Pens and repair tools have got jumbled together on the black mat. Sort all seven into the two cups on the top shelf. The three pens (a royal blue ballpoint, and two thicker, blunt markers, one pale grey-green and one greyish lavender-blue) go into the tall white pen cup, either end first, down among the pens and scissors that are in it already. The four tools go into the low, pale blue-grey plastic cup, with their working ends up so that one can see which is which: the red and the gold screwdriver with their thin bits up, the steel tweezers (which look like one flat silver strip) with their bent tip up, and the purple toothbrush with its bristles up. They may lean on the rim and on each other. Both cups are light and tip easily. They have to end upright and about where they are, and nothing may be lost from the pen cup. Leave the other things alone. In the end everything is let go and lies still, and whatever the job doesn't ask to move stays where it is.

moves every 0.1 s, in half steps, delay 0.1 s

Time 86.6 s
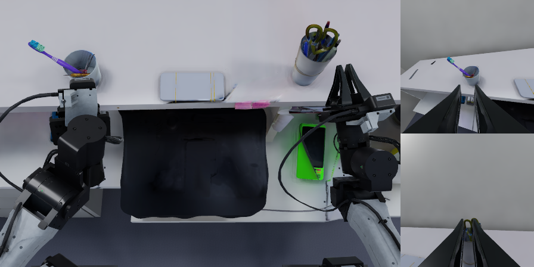C569 R568663347484458589598504520016 L439674338474530592595522520025

hold
hold
hold
hold
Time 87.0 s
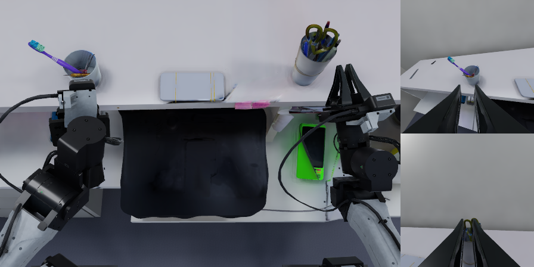C569 R568663347484458589598504520016 L439675337474530592595522520025

hold
hold
hold
hold
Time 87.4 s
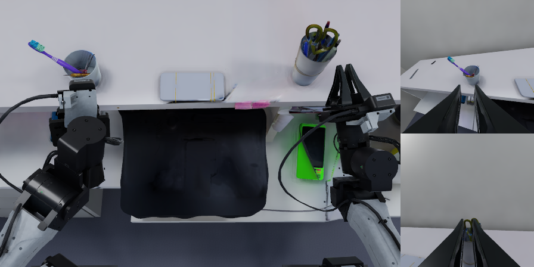C569 R568663347484458589598504520016 L439675337474530592595522520025

hold
hold
hold
hold
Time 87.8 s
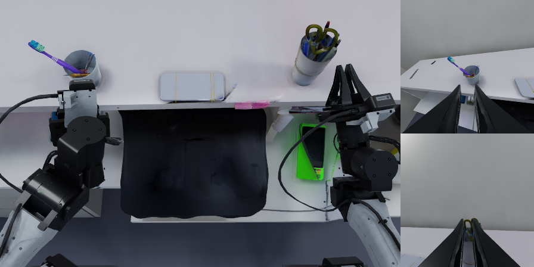C569 R568663347484458589598504520016 L439675337474530592595522520025

hold
hold
hold
hold
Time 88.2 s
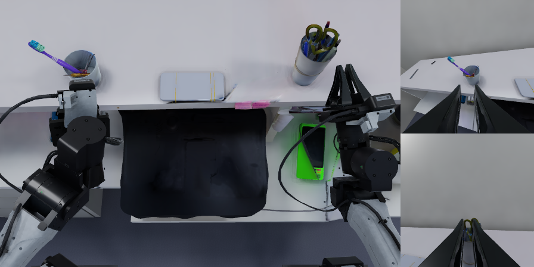C569 R568663347484458589598504520016 L439675337474530592595522520025

done
